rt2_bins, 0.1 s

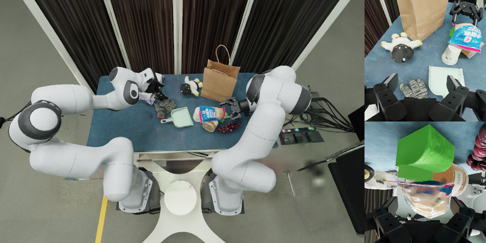R 428 -244 91, -17 94 -28, -98 -20 -9, 85. L 474 106 219, 25 -64 -73, -93 -38 1, 80. Camera -196 -7 1159, 46 1 -89, 3 -100 1

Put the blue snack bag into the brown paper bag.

0 128 130 127 128 128 128 1 128 128 128 128 128 128 16
